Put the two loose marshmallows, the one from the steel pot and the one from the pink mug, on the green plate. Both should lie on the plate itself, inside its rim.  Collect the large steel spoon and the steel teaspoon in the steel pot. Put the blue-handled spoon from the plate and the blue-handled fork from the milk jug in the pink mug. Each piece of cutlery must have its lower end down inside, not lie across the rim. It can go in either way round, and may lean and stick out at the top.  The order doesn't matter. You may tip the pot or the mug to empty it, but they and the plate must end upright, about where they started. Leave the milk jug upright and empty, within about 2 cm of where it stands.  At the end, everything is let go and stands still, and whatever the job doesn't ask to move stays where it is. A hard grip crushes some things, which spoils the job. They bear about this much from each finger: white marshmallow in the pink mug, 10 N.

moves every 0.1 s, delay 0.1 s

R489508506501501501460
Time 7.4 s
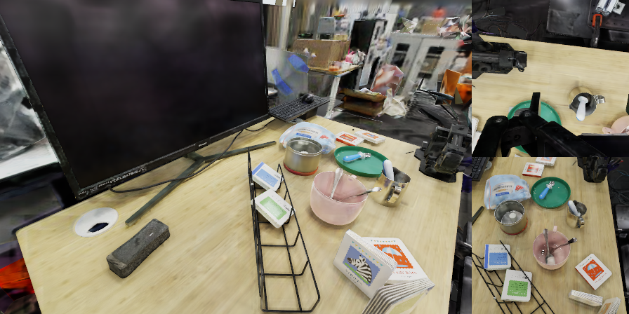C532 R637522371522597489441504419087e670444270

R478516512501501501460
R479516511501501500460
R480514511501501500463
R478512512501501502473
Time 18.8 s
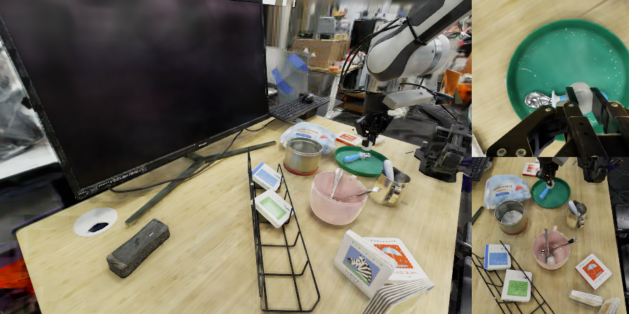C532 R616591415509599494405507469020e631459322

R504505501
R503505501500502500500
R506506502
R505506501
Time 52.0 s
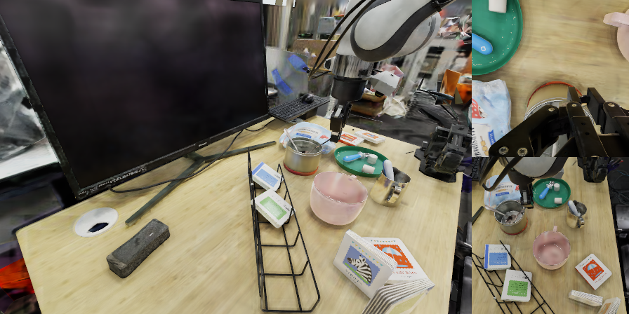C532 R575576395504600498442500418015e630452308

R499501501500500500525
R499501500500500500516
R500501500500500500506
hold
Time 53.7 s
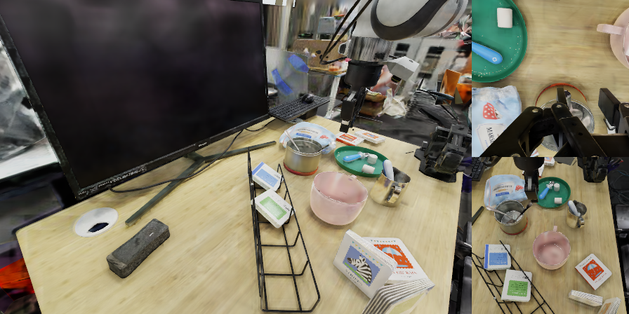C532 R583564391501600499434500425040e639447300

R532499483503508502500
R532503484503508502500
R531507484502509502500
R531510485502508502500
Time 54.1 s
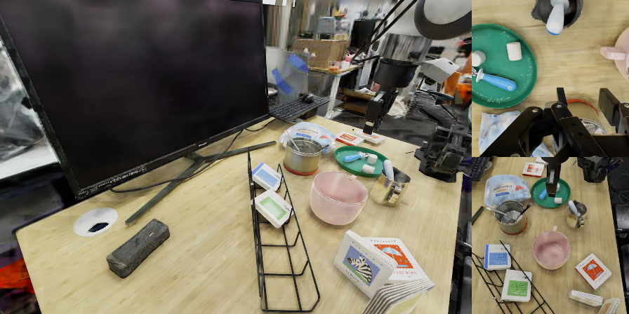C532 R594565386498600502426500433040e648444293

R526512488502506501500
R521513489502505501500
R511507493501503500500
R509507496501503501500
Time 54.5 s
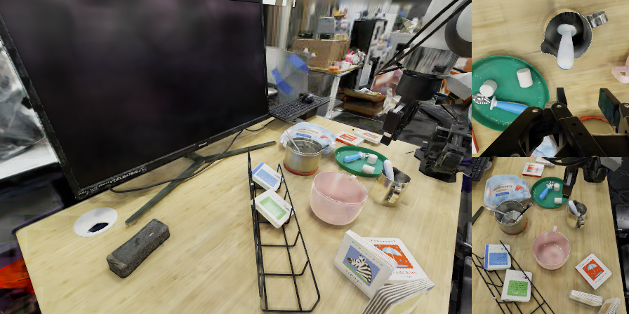C532 R604570381497600505421500439040e654442288

R509508496501503501500
R511510495
R506506496501501500500
R503504498
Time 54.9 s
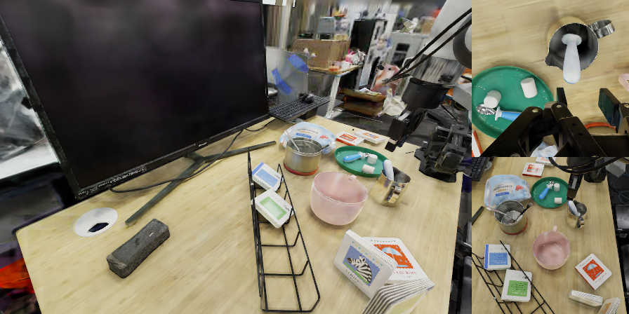C532 R608573379496600506419500442040e655442288

R503505498
R504507498500501500500
R504506499
R503506500
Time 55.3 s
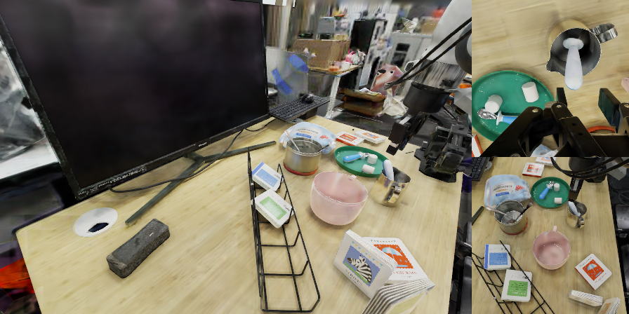C532 R609575379496600506418501443040e655442288

R502507500500501501500
R501505500
R500502500
hold
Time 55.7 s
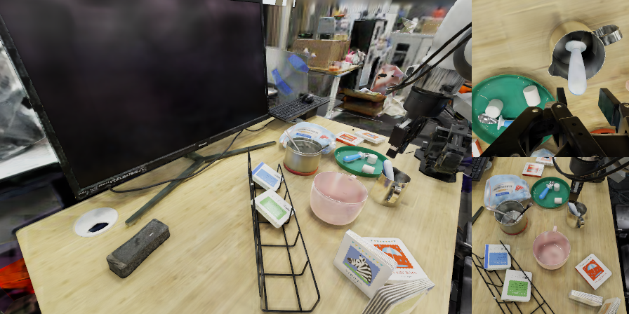C532 R610577379496600506417500444040e654443289

hold
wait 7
R500508499500503499500
R500515499500506499500
R499519500500506499500
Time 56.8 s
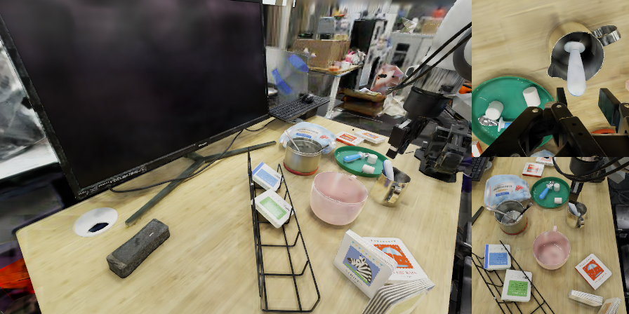C532 R610580378497600506415500448040e653443290

R499514502500504500500
R499509501
R499507501500501500500
R500509501
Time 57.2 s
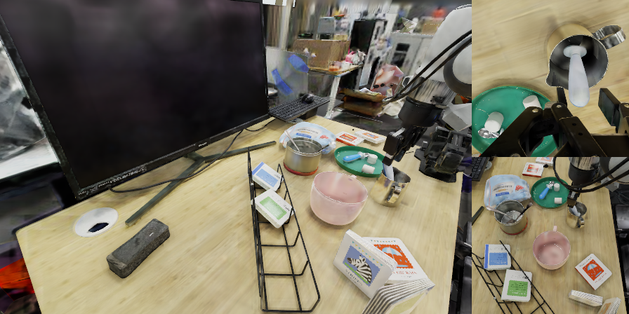C532 R609584378497600506413500451040e650443293

R499508501
R499508501
R499508501
R499506501
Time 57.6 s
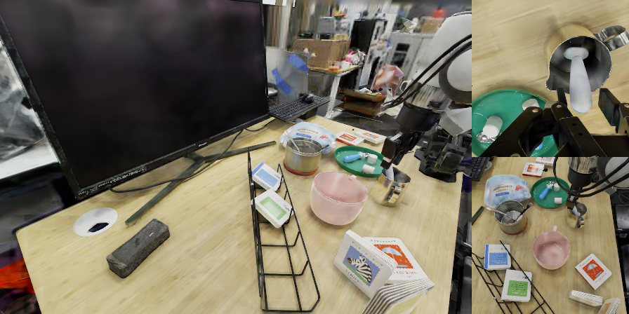C532 R609587378497600506413500451040e648444295

R499502501
R499500500
hold
hold
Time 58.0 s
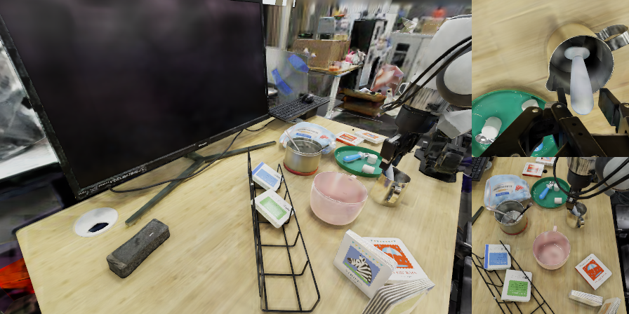C532 R609588379497600506413500451040e647444296

hold
R500500500501501500460
R500500500501501500460
R501500500500500500463
R501500500500500500473
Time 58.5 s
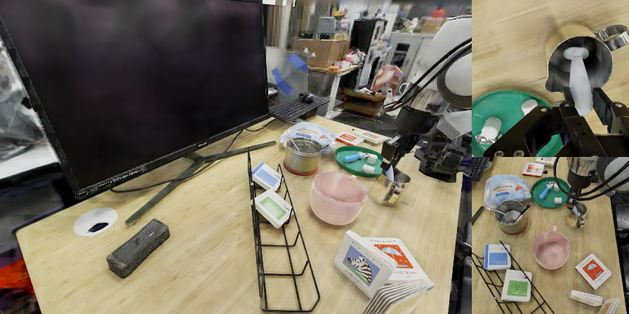C532 R609588378497600506413501452023e647444296

R501500500500500500477
R500500500500500500477
R500500500500500500477
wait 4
R500497501
R499494502
R499484504500501500490
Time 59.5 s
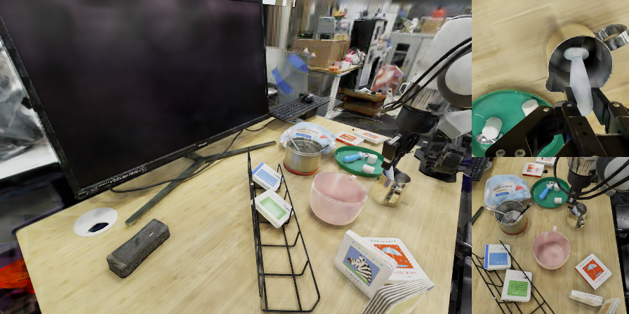C532 R609587379497600506413500451023e649444295

R499476505500502499490
R499465508500505498490
R498459511501508498490
R494458511500511498490
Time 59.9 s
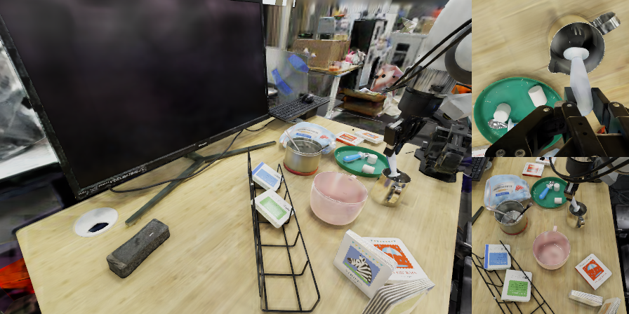C532 R609576382498600507410502457023e652443291

R491460508499514497490
R482471502498517498490
R475479497497518499490
R470490490496518500490
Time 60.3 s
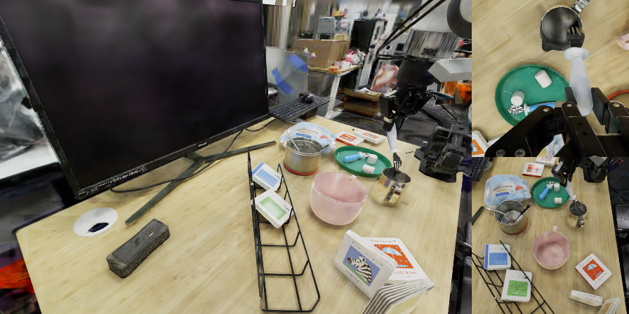C532 R602560383502600505402503481023e653442287

R468494490495519501490
R470499490496517501490
R475502491496514501490
R486502495498508501490
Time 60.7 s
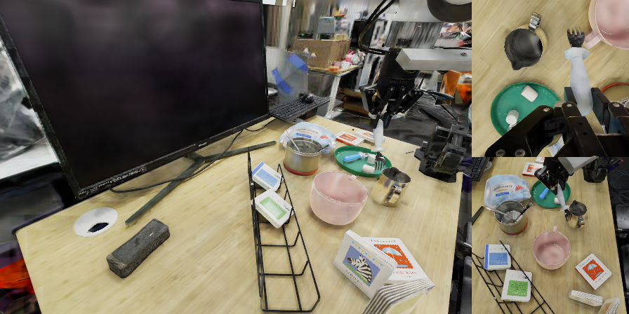C532 R591559379502600500400502504023e650443289

R488503496499506501490
R489504495499507501490
R485506493498507501490
R490504497499504501490
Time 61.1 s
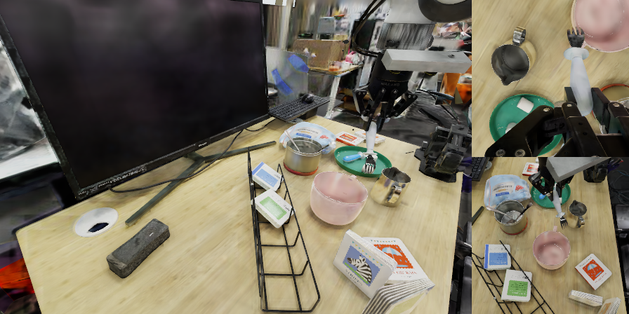C532 R586560377500600498401501515023e648443290

R493503499500503501490
R494503498500503501490
R493505496499503500490
R493505497499503500490
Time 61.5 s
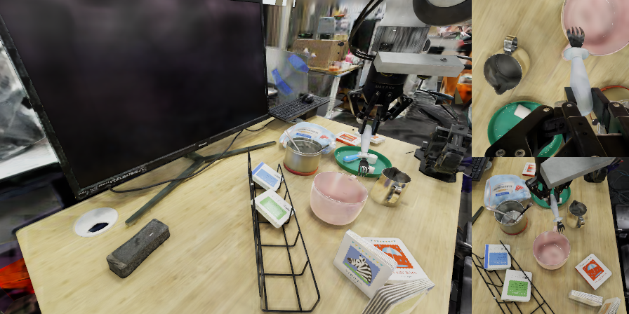C532 R583561375499600497402500520023e647443291

R494505498499503500490
R494504498500503501490
R496503498
R497502499
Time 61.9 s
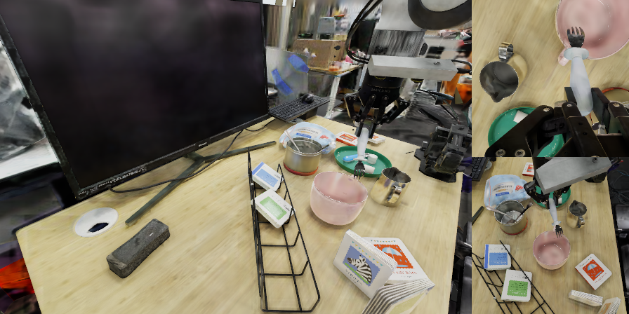C532 R581563375499600497403500524023e646444292

hold
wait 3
R495507498
R491514496500501500490
R485525493500502499490
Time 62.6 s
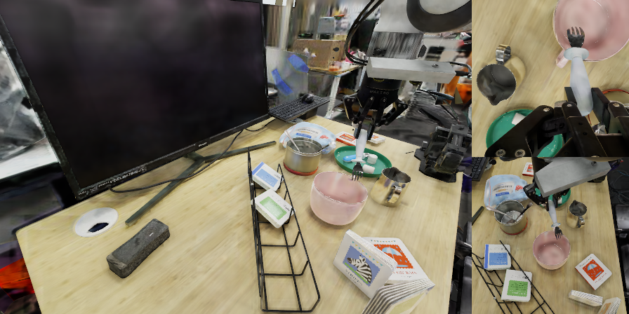C532 R580564374499600497403500524023e645444292

R483529491
R485527492501501500490
R489522494
R495512497
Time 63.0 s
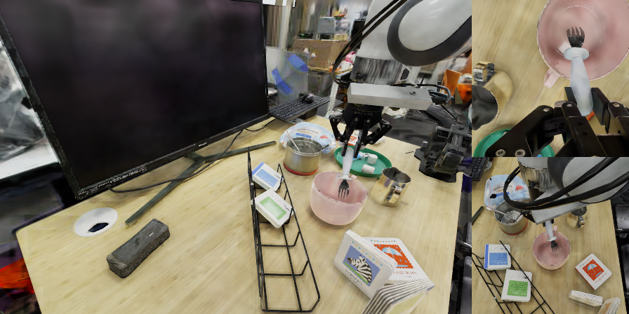C532 R574576371499600497403500526023e639446297

R495511497500501500490
R496512497
R495514496
R497509497
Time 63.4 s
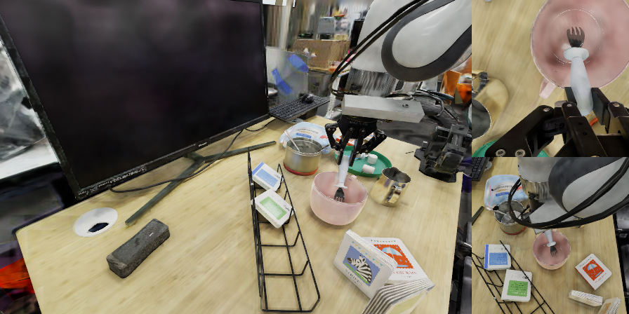C532 R572581369500600497404500527023e637447298

R499506498
R499505498
R498508498
R498508498
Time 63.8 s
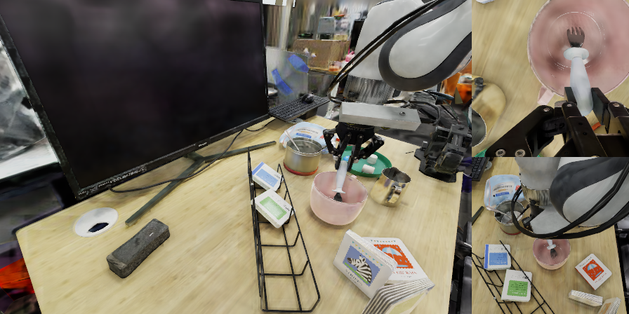C532 R572584368499600497404500527023e635447299

R499507498
R499505498
R499503499500501500517
R499502500500501500517
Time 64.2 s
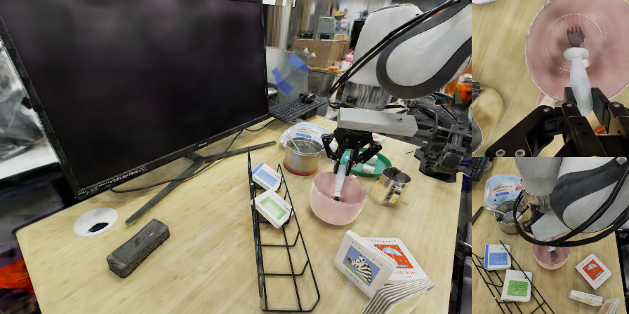C532 R571586368499600497404500527023e634448300

R500501500500500500517
R500501500500499500510
hold
hold
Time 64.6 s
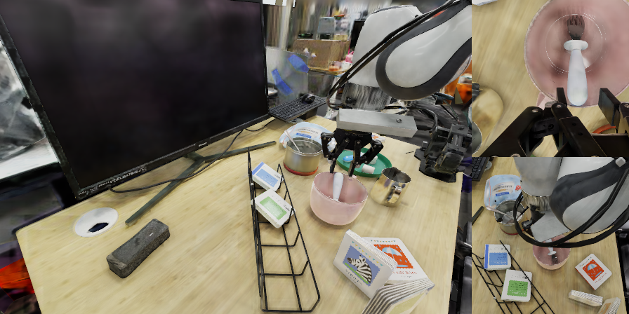C532 R571586368500600497404500527040e634448300

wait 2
R500498500
R500496500
R501486501500498500500
R502477502499495500500
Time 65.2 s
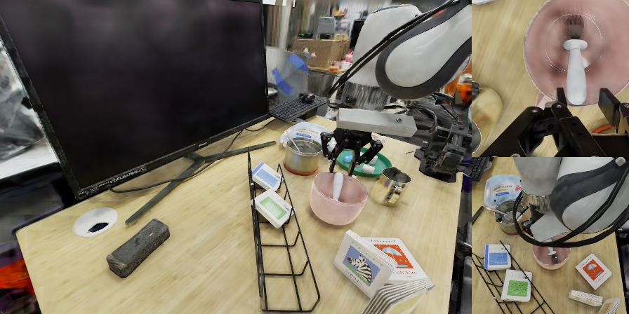C532 R571585368499600497403500526040e635448300

R505473506497488500500
R508476510496483500500
R508484512496482500500
R508488512496481500500
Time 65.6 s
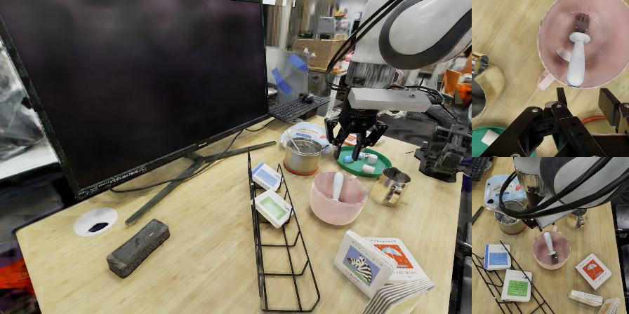C532 R573576371500600494400500507040e637447298

R508493511495481500500
R508495513495482500500
R508498514496481499500
R508499513496481499500
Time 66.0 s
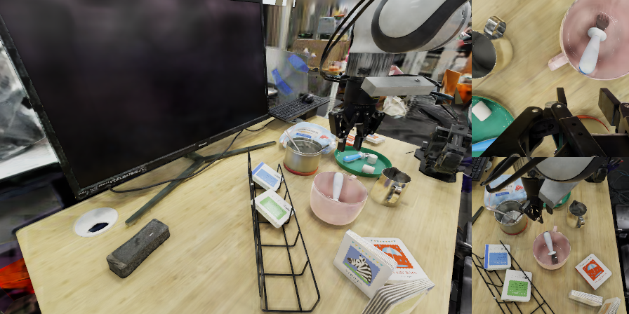C532 R576573376503599488402500479040e636448301

R509501515496482498500
R510502516496481498500
R510502516496481498500
R510501515496482497500
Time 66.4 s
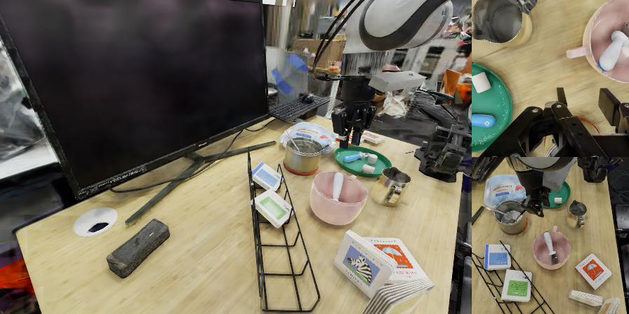C532 R580574382509598484414500449040e633450307

R511500516497481497500
R510501516497481497500
R510502515497481497500
R511501517497481496500
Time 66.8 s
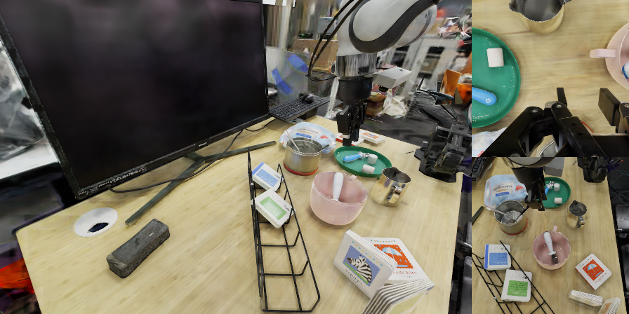C532 R583575388517597483430500429040e631453311

R510501517498482496500
R510501517498482496500
R511502516498481496500
R511502517498481496500
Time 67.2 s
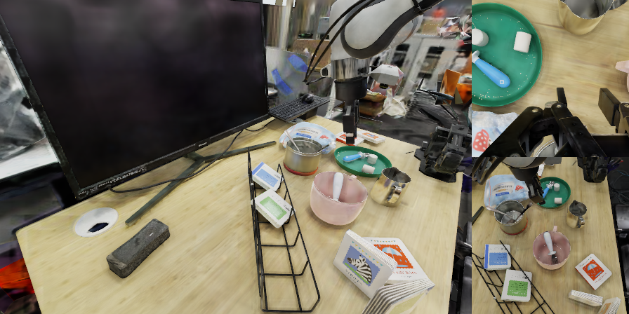C532 R587576395526596486453501412040e628456315

R511504517498482496500
R511505517498482496500
R512507518499481495500
R511507518500481496500
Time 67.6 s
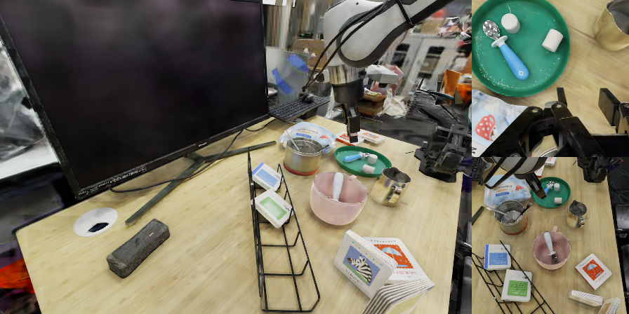C532 R592578402535593492479500402040e627458318

R512509518500481496500
R513511518500481496500
R513513519501482495500
R512514518501483496500
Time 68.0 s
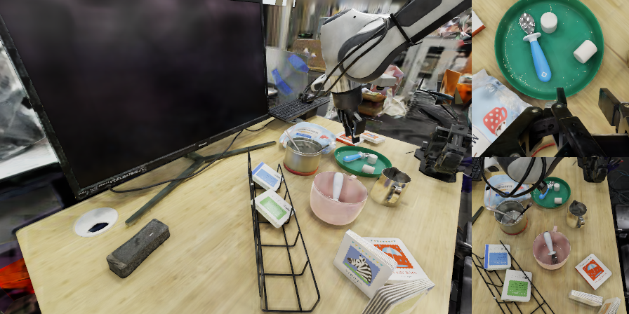C532 R596582409541591503508500400040e626460320

R508508511501489497500
R507507509501492498500
R506506508501491498500
R507509509501492498500
